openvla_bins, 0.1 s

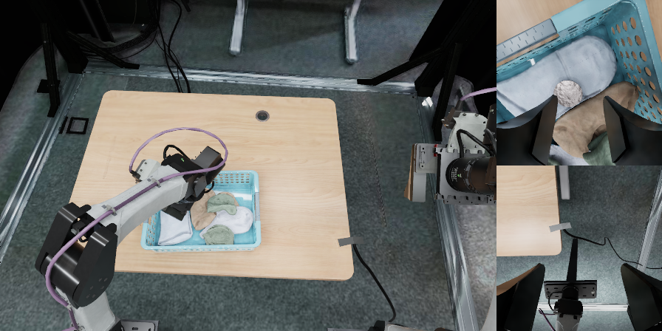R 355 50 618, 2 0 100, 100 4 -2, 87. L -188 96 866, -50 14 86, 41 -83 37, 53. Camera 871, 1 -47 -88

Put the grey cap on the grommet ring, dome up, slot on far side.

128 128 128 128 128 128 255 128 128 128 127 129 127 156
